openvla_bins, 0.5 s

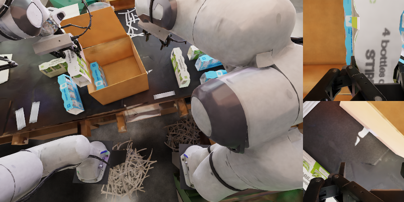R 15 -309 702, -17 34 92, -85 -52 3, 88. L -393 -220 648, 5 35 94, -93 37 -9, 52. Camera 825, -4 -35 -94

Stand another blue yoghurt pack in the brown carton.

187 136 124 126 146 157 255 128 128 128 128 128 128 35
